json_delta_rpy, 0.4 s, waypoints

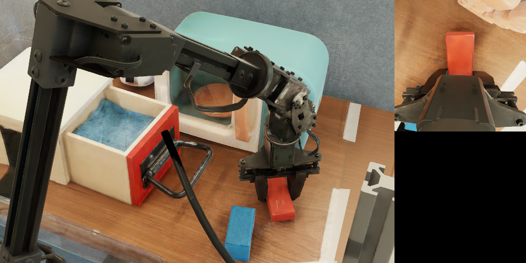R 313 -135 22, 1 0 -100, 55 -84 1, 29. Camera -181 -267 543, 69 34 -64, 44 -90 0

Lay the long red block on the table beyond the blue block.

{"arm": {"position": {"x": -1.6, "y": 3.8, "z": -6.6}, "rotation": {"roll": 0.8, "pitch": 0.6, "yaw": 0.1}, "grip": 0.82}}
